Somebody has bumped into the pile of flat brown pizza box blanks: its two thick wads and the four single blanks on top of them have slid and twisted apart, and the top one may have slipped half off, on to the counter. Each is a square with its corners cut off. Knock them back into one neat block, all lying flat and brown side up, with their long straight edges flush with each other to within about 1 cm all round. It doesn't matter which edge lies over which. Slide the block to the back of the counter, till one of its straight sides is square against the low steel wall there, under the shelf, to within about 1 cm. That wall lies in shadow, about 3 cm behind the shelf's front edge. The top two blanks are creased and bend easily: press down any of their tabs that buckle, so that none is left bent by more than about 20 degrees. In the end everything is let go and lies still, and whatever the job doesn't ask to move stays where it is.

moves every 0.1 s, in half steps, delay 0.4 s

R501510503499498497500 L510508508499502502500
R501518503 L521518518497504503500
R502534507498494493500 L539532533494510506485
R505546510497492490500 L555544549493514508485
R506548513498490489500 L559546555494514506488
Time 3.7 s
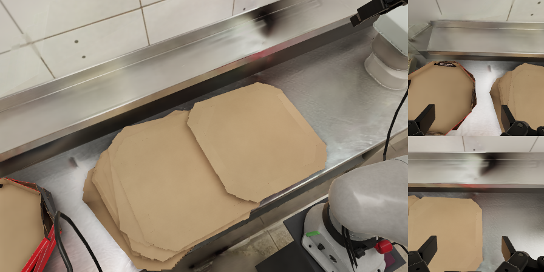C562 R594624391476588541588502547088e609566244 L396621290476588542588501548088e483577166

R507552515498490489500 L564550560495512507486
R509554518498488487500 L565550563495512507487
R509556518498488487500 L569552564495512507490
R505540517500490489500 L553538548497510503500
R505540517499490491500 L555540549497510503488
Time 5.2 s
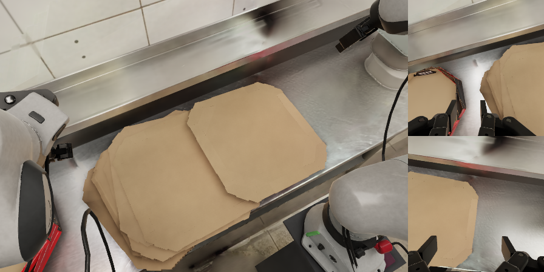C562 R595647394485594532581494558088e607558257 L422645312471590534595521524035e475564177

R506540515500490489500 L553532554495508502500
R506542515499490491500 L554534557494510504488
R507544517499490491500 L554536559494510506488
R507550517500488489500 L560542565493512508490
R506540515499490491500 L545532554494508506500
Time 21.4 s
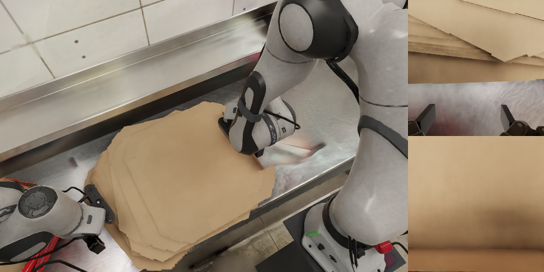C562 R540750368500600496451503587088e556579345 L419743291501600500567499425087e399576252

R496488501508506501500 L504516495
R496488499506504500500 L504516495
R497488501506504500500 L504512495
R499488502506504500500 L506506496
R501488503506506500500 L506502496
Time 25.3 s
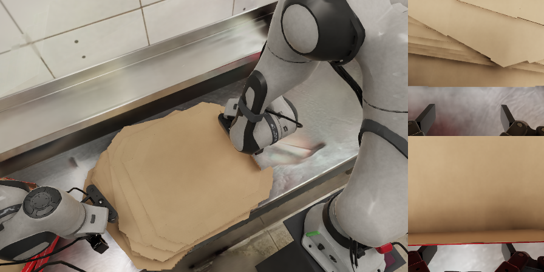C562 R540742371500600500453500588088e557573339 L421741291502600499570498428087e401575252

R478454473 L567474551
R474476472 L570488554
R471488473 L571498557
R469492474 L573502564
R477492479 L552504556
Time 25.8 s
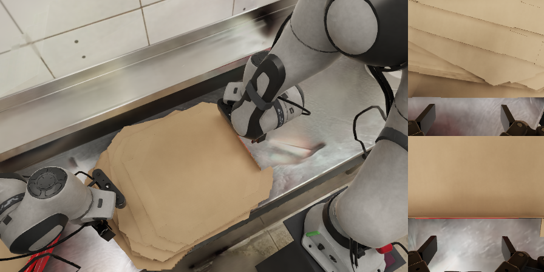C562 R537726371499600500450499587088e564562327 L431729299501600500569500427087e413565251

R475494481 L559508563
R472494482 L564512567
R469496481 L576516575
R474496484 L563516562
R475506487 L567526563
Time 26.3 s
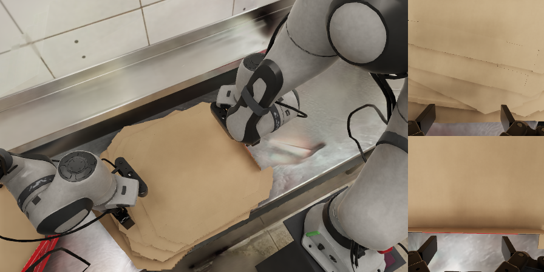C562 R532726367499600500449499586088e563560324 L442728306499600500567501426087e419565256

R474516491 L569536564
R477518494 L558536558
R482534498 L552550552
R485546501 L541562546
R485552506 L525566536
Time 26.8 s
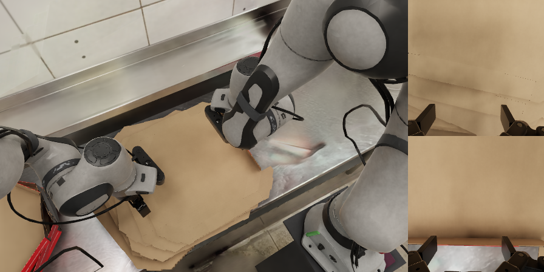C562 R528726364499600500449500586088e560561323 L452728315499600501567501426087e421567262

R485552507 L517568529
R488546511 L511562523
R492538512 L508556520
R500526519 L508544520
R510518525 L508534520
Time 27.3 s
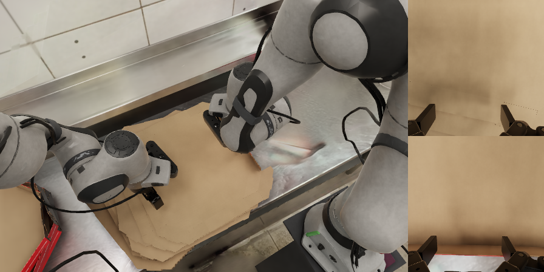C562 R528731363501600499449501586088e557564326 L459735320500600500568500426087e421573270

R519512530 L508526520
R525510532 L507520517
R526510530 L507518517
R522512527 L506516515
R512512519 L506514513
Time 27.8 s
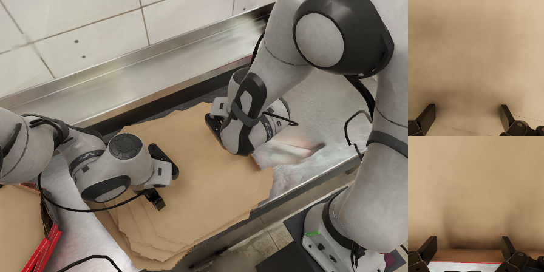C562 R531735365501600499451502587088e556567330 L459740320500600499568499427087e420578274

R509514516 L506510508
R506516515 L504508506
R504518514 L505508504
R504520514 L505506504
R501522515 L503506503
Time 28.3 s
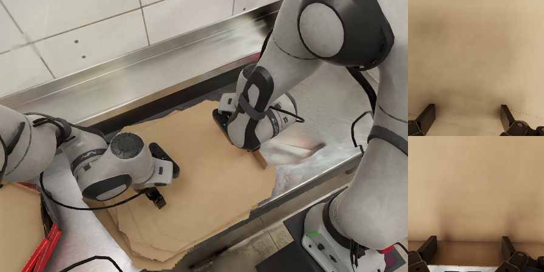C562 R536736368501600499451501587088e558568333 L459740322500600500568500427087e421579275

R499520515 L503506503
R497520514 L504504501
R495518513 L504504501
R494516513 L504504501
R492512510 L504504501
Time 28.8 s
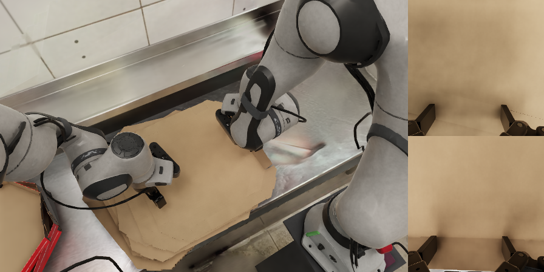C562 R538738369501600499451501587088e558569335 L459740322500600500568500427087e421579275

R490510509 L504504501
R490510509 L504504501
R490510509 L504504501
R491508507 L504504501
R494506504 L504504501
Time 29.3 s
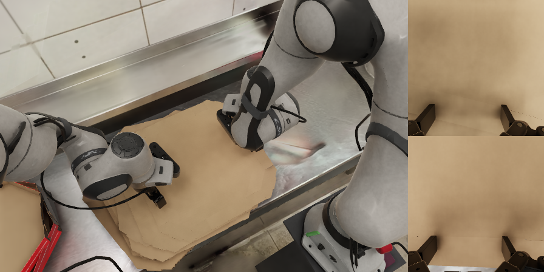C562 R539739370501600499451501587088e558570337 L459740322500600500568500427087e421579275

R495504502 L504504501
L504504501
L504504501
L504504501
L504504501
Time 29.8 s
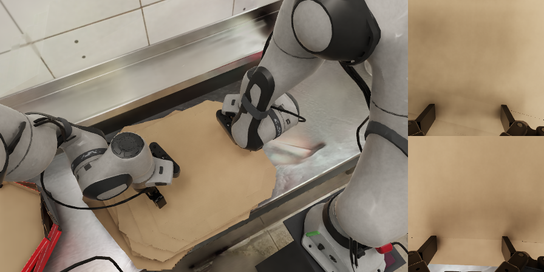C562 R538740371500600500450500587088e558571338 L459741322500600500568500427088e421579275

L504504501
R503496499 L502496501
R504492499 L502488501
R510486501 L495470496
R516478503 L488452492
R528472505 L467440474
R539466505 L442430452
R536468500 L442438446
R541468491 L434446433
R541470485498502499500 L433454424
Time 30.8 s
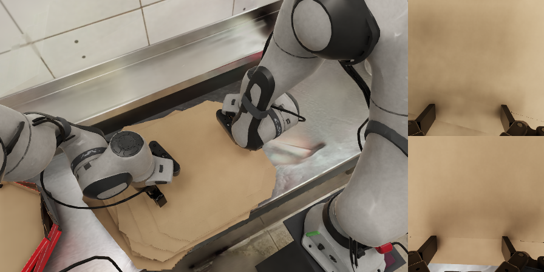C562 R538740372500600500450500586088e559571338 L460739323501600500569500428088e420578273

R542472483 L435460420
R543476481498506499500 L428466414499504502500
R543478479498508499500 L425470411
R541480478500508500500 L425474411499506502500
R541482478500508500500 L425476411499508502500
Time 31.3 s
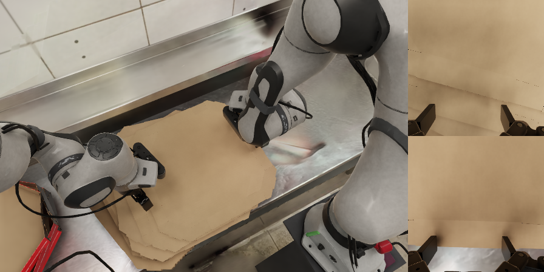C562 R543739373499600500450499587088e562570339 L450733317501600500570500428087e418572266

R541482478500510500500 L423478410501508503500
R541482480502510501500 L426480413502508501500
R541488480502510501500 L430490414502506501500
R541492480502510501500 L434502416502506501500
R532494481500508500500 L455500436
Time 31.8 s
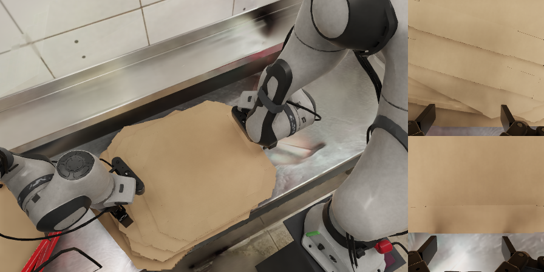C562 R551739371500600499455501589088e566569340 L435732303500600499569499428087e416567258

R525506483 L472520452
R517516487 L490536467
R513518488 L501538479
R512522489 L503544491
R510524491 L501544496
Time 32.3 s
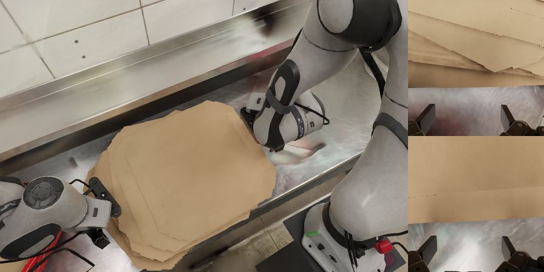C562 R556739370499600499459501591088e568570341 L422734291499600500567501426087e412567254

R508522496 L499542497
R506518500 L498532499
R506516502 L500526500
R505514504 L499520502
R507512505503502499500 L499516502
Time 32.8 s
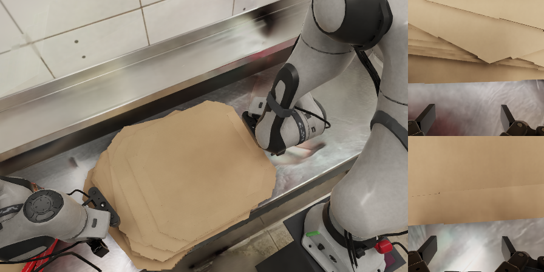C562 R558743368499600499460501591088e568573344 L422741288499600500567500426087e406573257

R507512505 L501516503
R508510503 L503510503
R508510503 L503508503
R508510503 L503508503
R508506503 L501504503
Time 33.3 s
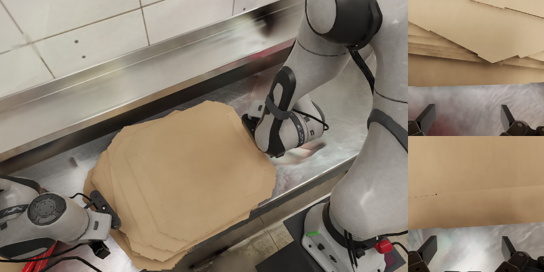C562 R557746368499600499460500591088e567576347 L422746287500600499567500426087e402578259

R507504505
R507500505 L501496503
R507498505 L501494503
R508498503 L501492503
R508498503 L503494499
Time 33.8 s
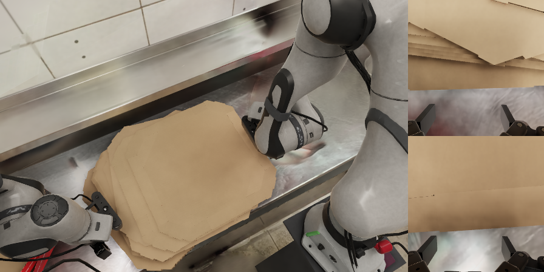C562 R557748367499600499460500591088e566577348 L422749288500600499567499426087e400581259

R508498503 L501494496
R506498502 L502496494
R504498499 L503496492
L502496494
L501496496
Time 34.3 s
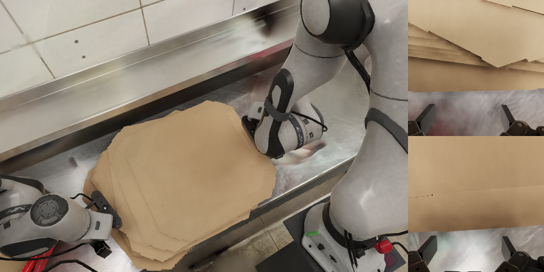C562 R558748368499600500460500592088e566578348 L422749289500600501567500426087e399581259

L499496497
L498496499
L497496501
L497496501
L497496501
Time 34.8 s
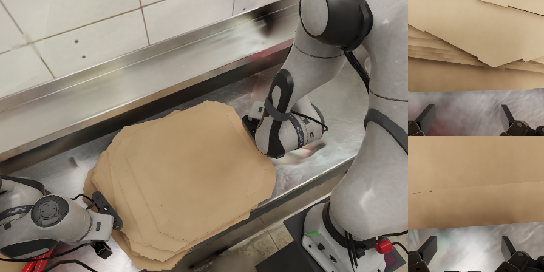C562 R558748368500600500460500592088e565578348 L422749288500600500567500426087e399581258

L497496501
hold
hold
hold
hold
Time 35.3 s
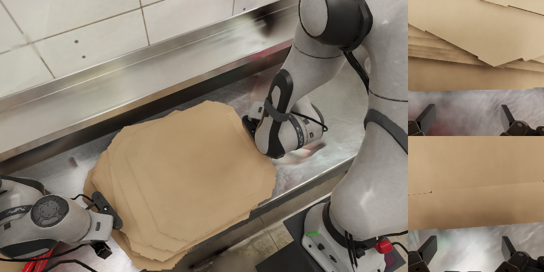C562 R558748368500600500460500592088e565578348 L422748288500600500567500426087e399581258

hold
R494498498 L503502503
R487498495 L504502506
R470498490 L509500511
R455498482 L511500517
R443498476500502500500 L513500524499500497500
R435498473 L515500529
R431498472 L514500532
R431496472 L513500534501504496500
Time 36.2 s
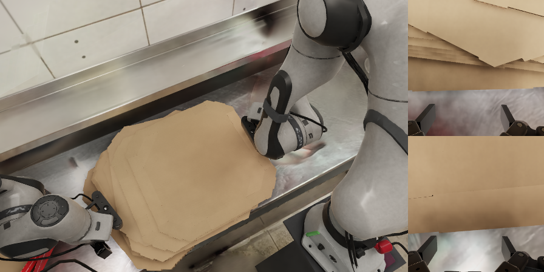C562 R556748367500600500461500592088e563578347 L423748288500600501567500426087e400580259

R431496474 L513502536
R430496476 L510502537
R429496478 L512502538
R428496477 L515502541504504495500
R430496482 L518502551504506495500
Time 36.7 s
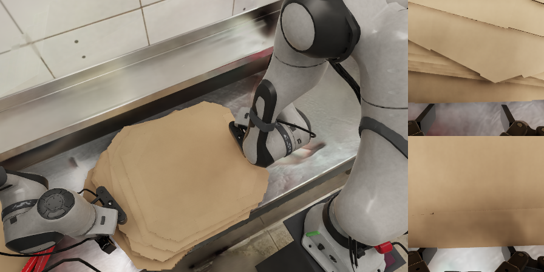C562 R546748362501600501461500592088e555578343 L425747292500600500567500426087e401580261

R431498486 L521502560504506495500
R435498503496502501500 L525500574506506494500
R439500517494502500500 L527500586506506494500
R443500531494502500500 L531500593507504492500
R441500541 L534500598507504492500
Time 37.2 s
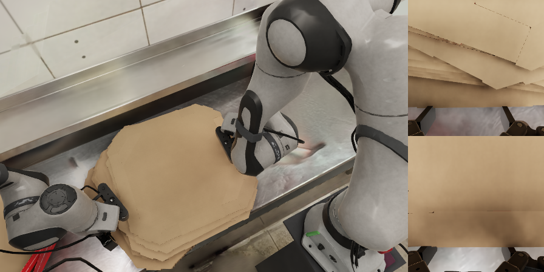C562 R535748358500600502461498592088e549578338 L426747294500600499568499427087e403580262

R442500545495502502500 L537502602508504490500
R441500547 L538504604508502490500
R431500552 L538502621512502489500
R422500555 L541502639514500490500
R423502545498496506500 L539500638517500489500
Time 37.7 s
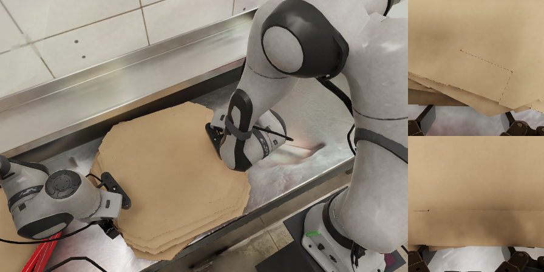C562 R529747362500600501462499593088e547578337 L427746301500600499567499426088e405580264

R426502536500494506500 L537500638518500489500
R417504537502494507500 L537498657521500488500
R419504531502492507500 L535498656523500489500
R419502527500492506500 L533498655523500489500
R421502521499492508500 L531498655525500490500
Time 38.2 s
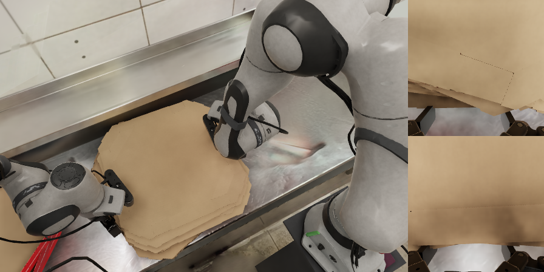C562 R528747368502600500466501594088e547578337 L428747302500600494566496425088e406580265

R420502517499492508500 L527498653525498490500
R421502515499492508500 L527498653525498490500
R421502513499490508500 L527498653525498490500
R421502513499490508500 L525498653525498490500
R421500513499490508500 L525496653525498490500
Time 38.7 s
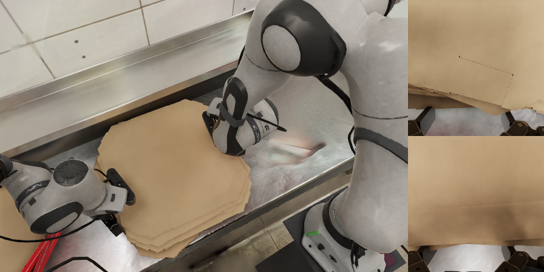C562 R528747370502600500466501594088e547578338 L429747302500600493566495425088e406580265

R421500513499490508500 L525496653525498490500
R421500513499490508500 L525496653527498490500
R421500513499490508500 L525496653527498490500
R422500511499490508500 L525496653527498490500
R422500511499490508500 L525496653527498490500
R500500500500500500500 L500500500500500500500
hold
L501500498
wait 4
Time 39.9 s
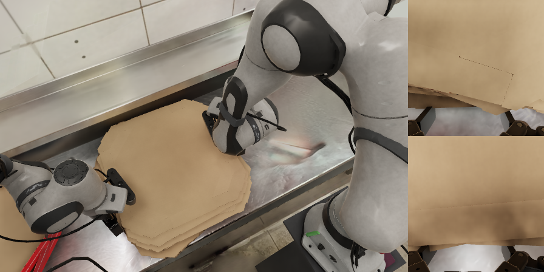C562 R528747371502600500467501594088e548578338 L429747302500600493566494425087e406580266

hold
L503500503
L503500503
L503500503
L503500503
hold
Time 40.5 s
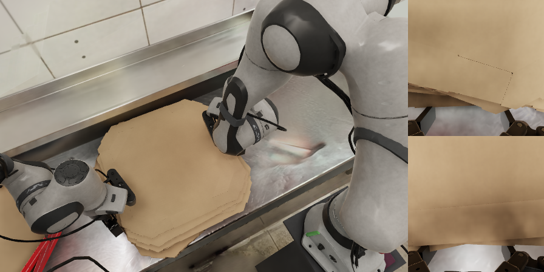C562 R528747371502600500467501594088e548578338 L429747302499600492565495424087e407580266

hold
R503500497 L495500502503498499500
R506500494 L489500502
R515502486499502502500 L472502503509498499500
R524502479499504504500 L456504504511498498500
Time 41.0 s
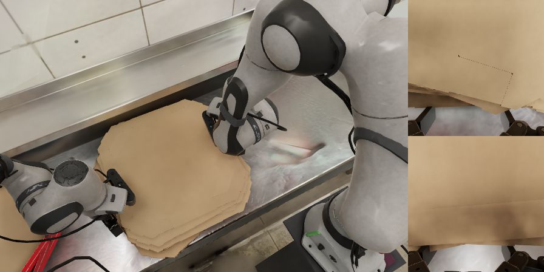C562 R527747371502600500467501594088e548578338 L429747302500600493566495425087e407580266

R525502477499506504500 L454506511513498498500
R521500477499506504500 L456506517513498500500
R507500486499504504500 L476506528510498501500
R495498490 L494508536506498500500
R489498494 L508508543
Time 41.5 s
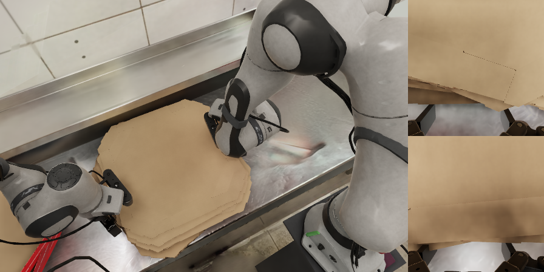C562 R530748369501600500468500595088e548578339 L427747302503600497567496426087e406580266

R487498495499504504500 L520510547504498499500
R486498497 L525512549
R485498499 L527514550
R484498499 L527516550
R478498497497504503500 L532516555501496496500
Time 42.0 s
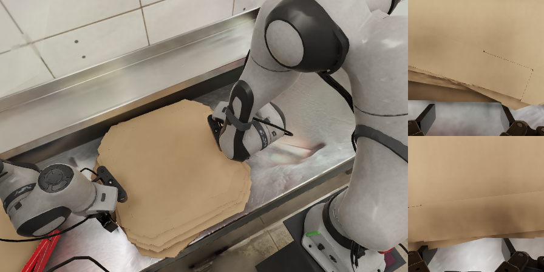C562 R531748367500600500469500595088e549578339 L426745308503600502568499427087e406580265

R468498493 L533514562504500495500
R462498489 L533514569504504495500
R452498485 L529514576505508493500
R443498482 L526514583505510491500
R437496480498504506500 L525514587505512491500
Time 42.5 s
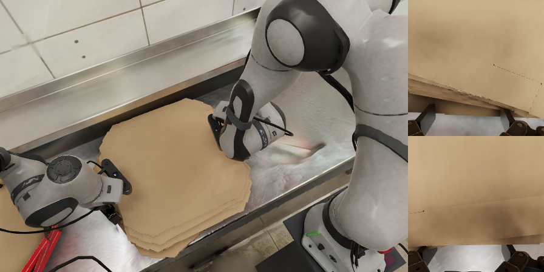C562 R531748367500600500470500595088e549578340 L427745312501600502569501428087e408580267

R429496478498504506500 L523512586508512490500
R424496476498504506500 L522512588508512490500
R418496474498504506500 L522512590508512488500
R412496472498504506500 L524512591508512488500
R409496470498506506500 L525512591508510488500
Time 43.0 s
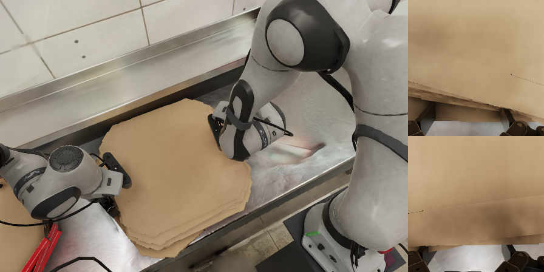C562 R531748367500600500470500595088e549578340 L425745317499600501565501424087e407581268

R405496474498506506500 L531512587506510487500
R403496475498506506500 L538514585506510487500
R404496484498504506500 L544514581507510486500
R403496494498502506500 L547514578507508486500
R404496507497498508500 L553514573505508485500
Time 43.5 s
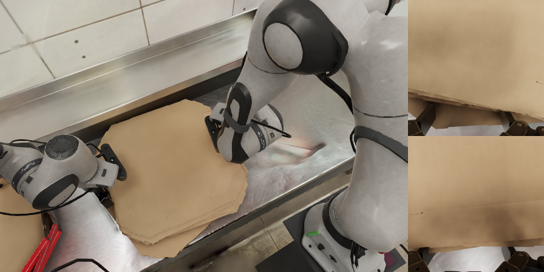C562 R528748365500600500470500595088e548578338 L419745326498600502558502419087e405583268

R404496522499496508500 L555514574505506485500
R403496534499494508500 L553512580507504486500
R403496547501490509500 L550510587510504484500
R401496559501490509500 L550510594512504485500
R401496565503488510500 L547508597512502485500
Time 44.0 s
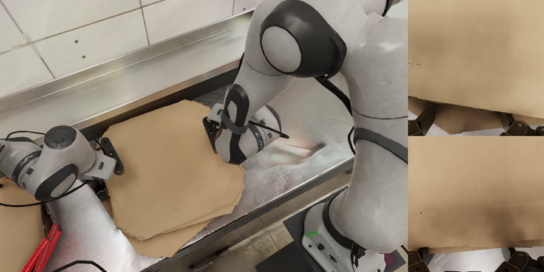C562 R527748364501600500470501595088e547578338 L418745330498600500552502415087e404585268

R400496569503490510500 L544508598512502485500
R399496571503490510500 L540508599511502487500
R401496572504490512500 L537506600513502488500
R402496576504490512500 L538506604513502488500
R403496583506488513500 L537506606513502486500
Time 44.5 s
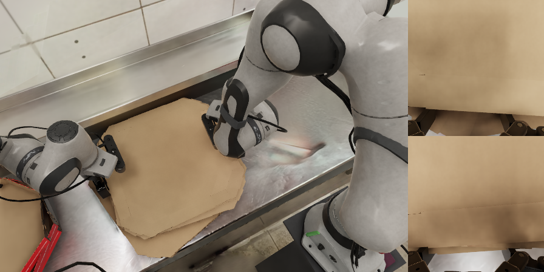C562 R527748370502600498464503593088e548579339 L419746334499600499548500412088e403587269

R401496595506488513500 L541508601512504485500
R398494604508488513500 L544508592512504485500
R395492601510492514500 L546508580509504486500
R393492596511496517500 L547508571509502486500
R391490594513498517500 L546508569511502487500
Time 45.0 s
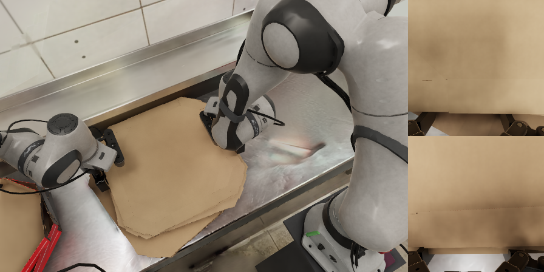C562 R527749372504600495459506591088e548580340 L417746340498600500546501411087e402589270

R392490592513498517500 L544506568511502487500
R392488592515498518500 L544506568511502487500
R392488592515498518500 L544506568511502487500
R392488592515498518500 L544506568511502487500
R392488592515498518500 L544506568511502487500
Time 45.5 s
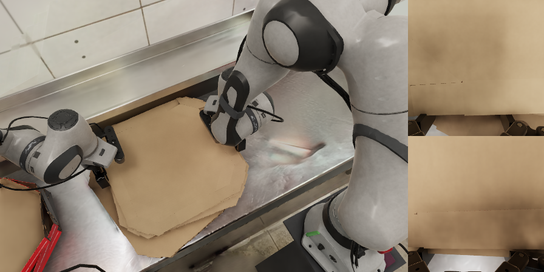C562 R527749373506600494457508590088e549580341 L417746341499600500545500410087e402590271

R392488592515498518500 L544506568511502487500
R392488592515498518500 L544506568511502487500
R392488592515498518500 L544506568511502487500
R392488592515498518500 L544506568511502487500
R392488592515498518500 L544506568511502487500
R500500500500500500500 L500500500500500500500
hold
R501498498 L500500500
L500500500
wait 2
R503496503503500503500 L497498497
R505496504506500506500 L493496495
R517492506509500510500 L482492490
R529486508511502510500 L474488484501500498500
R541466504507508509500 L467470472501492498500
R547444499504514506500 L463454460500486500500
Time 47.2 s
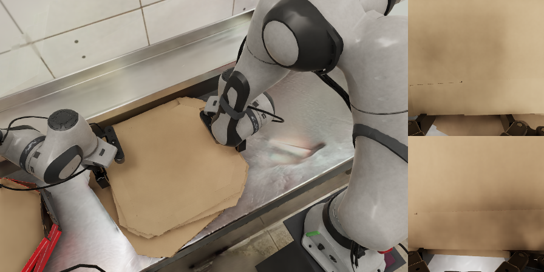C562 R527749373505600495457507590088e550580341 L417746341499600500545500411087e401590270

R541412487501526504500 L475430443498472499500
R532384475499538502500 L488410430498460499500
R518390453497544501500 L513416420496454501500
R511404432496546501500 L530428409495454502500
R507430431494538500500 L531448416495462502500
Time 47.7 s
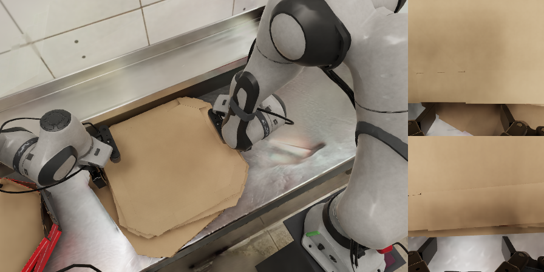C562 R533746375501600500461500592088e553577341 L415742340500600501549501413087e401587267

R502458422494534500490 L542468415497464501491
R498478419494534500490 L548480417497464501491
R495490416494534500493 L554490417497462501493
R494494437496526501500 L537494437497472501500
R491494440497526501494 L536494438499474504494
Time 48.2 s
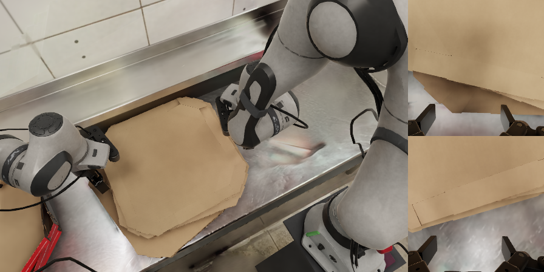C562 R535731368499600502486498599085e560564329 L421730328502600501570499428085e407574259

R489494439497528501494 L538494439499472504494
R488496432497532501500 L545496431501468504495
R489494445499524502500 L534494446501476504500
R491494442499526502494 L534494444501476504494
R489494439499528502494 L537492443501474504494
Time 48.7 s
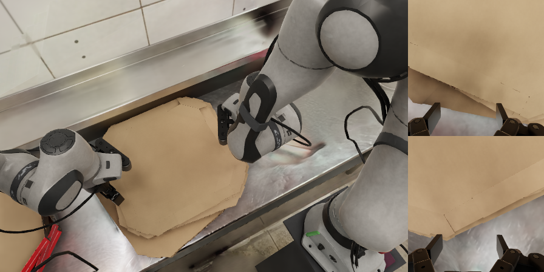C562 R534730356499600499502501600074e559562324 L431730317504600499581497442074e414569258

R490496431499532502500 L546494435501470503500
R491496446499524502500 L535494449501476503500
R492496444497526501494 L537494447501476503494
R492496442497528501494 L540494446501472503494
R491496435497532501500 L549496439501468503500
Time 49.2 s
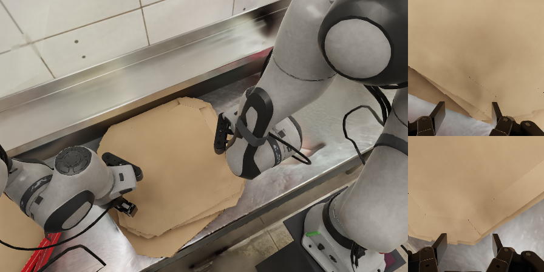C562 R532731345498600498518502598065e558561322 L441731307504600499590496456066e421566260

R494496449499526502500 L537496454501476503500
R495498447499526502494 L540494452501476503494
R496500446497530501494 L542494453501474503494
R493502436497534501500 L549496445501468503500
R494504449498526499500 L536496457501476503500
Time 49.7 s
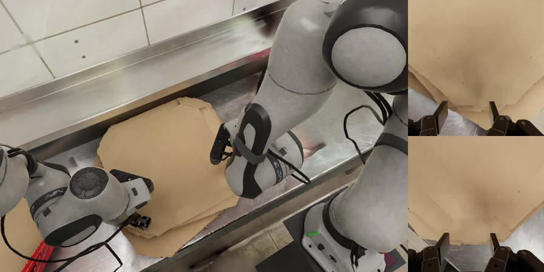C562 R530730332497600498535503594059e556561319 L453731294505600499596495474059e430564262

R494506445498526499495 L540498459504474501495
R493508440498528499495 L542500458503472503495
R491508429497532501500 L548502447503468503500
R491508440498524499500e475520517 L535504461503476503500
R492512438496526499494 L538506458501474503494
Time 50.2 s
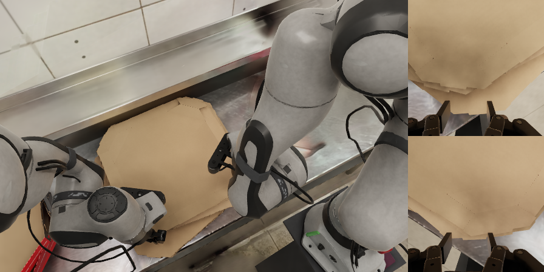C562 R529730324496600498548504587052e555561318 L463730285506600499599494488053e435564264

R491514435496530499494 L540510457502470501494
R483518433494532500500 L547514451502468501500
R482536435494540498500 L548532453501462503500
R484554437495546496500 L546548459499456502500
R487574453496548494500 L533568478497454503500
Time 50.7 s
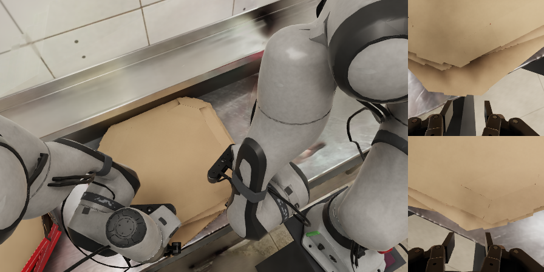C562 R528730313495600500563503577042e550564318 L473730274505600501600495507042e436564265

R490590463497548490500e397622553 L524582491495454502500
R493588477497542490500e411610537 L511580510496460501500
R495582490500536489500 L506572525498466499500
R492558499500524494500 L497554539499476497500
R489540507501516496500 L485540548501484498500
